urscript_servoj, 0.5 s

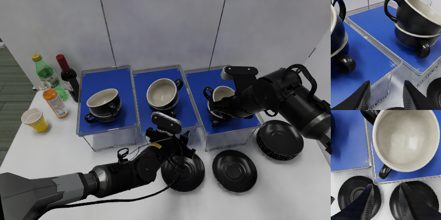R joints 27 90 -83 -6 63 23, 357 -164 264, 43 13 -89, 7 -99 -11, 29. L joints -55 97 -54 -62 -24 48, 333 -35 198, 75 -48 -45, -52 -85 4, 36. Camera 1 8 732, 61 0 -79, 0 -100 0
servoj([0.4654, 1.5682, -1.4472, -0.1042, 1.1042, 0.4017]) # right
rq_move(182) # right
servoj([-0.9611, 1.6982, -0.9475, -1.0856, -0.4104, 0.8449]) # left
rq_move(163) # left

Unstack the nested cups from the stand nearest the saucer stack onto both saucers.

servoj([0.3420, 1.7426, -1.6758, 0.1055, 1.1374, 0.3980]) # right
servoj([-1.0489, 1.9437, -1.2400, -1.2806, -0.4937, 1.0207]) # left
rq_move(164) # left
